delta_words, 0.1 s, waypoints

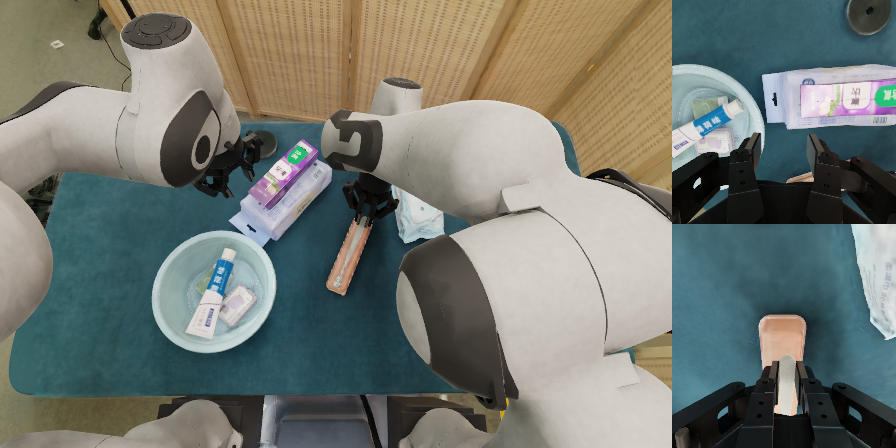R 69 788 329, -14 91 -40, 92 -2 -38, 14. L -182 598 323, 0 100 0, 70 0 71, 42. Camera 854, 0 93 37, 100 0 0

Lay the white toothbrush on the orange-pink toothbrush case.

R down 18 away 6 tipaway 1 tipleft 1 close 14 L near 1 tipaway 0 open 1
